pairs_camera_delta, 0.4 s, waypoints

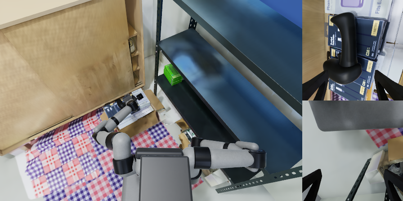R 256 402 1156, -1 84 55, 18 -54 82, 89. L -169 21 1449, -13 4 99, 52 85 3, 64. Camera 1640, 1 -51 -86

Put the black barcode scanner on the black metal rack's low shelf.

R: position x=-1 y=-2 z=+1 rotation rx=+0.6 ry=-0.1 rz=-0.1 | L: position x=-6 y=-9 z=+29 rotation rx=-2.3 ry=+3.3 rz=-2.7 grip=+1
